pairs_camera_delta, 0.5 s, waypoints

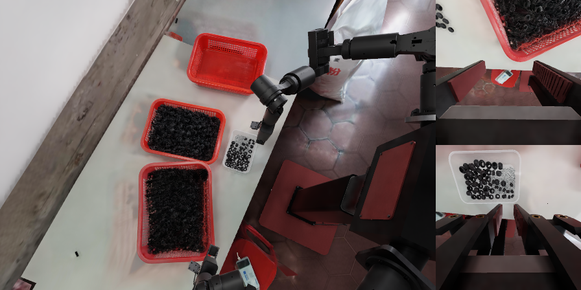R 176 -30 1153, 0 25 97, 32 -92 23, 22. L -41 424 988, -3 22 98, 39 -90 21, 86. Camera 1245, 0 -24 -97

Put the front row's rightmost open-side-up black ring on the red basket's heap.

R: position x=-7 y=+25 z=+11 rotation rx=+0.4 ry=-0.3 rz=-1.0 grip=+1 | L: position x=+1 y=+2 z=+1
